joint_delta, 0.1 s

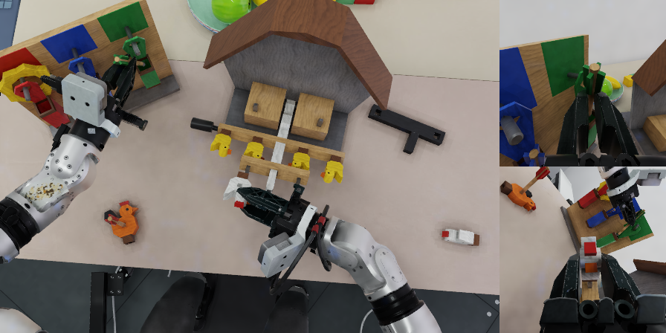R joints -22 -54 23 -13 -4 -31 23, 261 -31 134, 37 92 -13, 52 -9 85, 18. L joints -89 76 -100 -3 -95 -25 15, 429 144 205, 95 -32 -3, -32 -95 -1, 6. Camera 141 -49 820, 24 2 -97, 7 -100 0

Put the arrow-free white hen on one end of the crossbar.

R500500500500500501500482 L510474497530499498495494
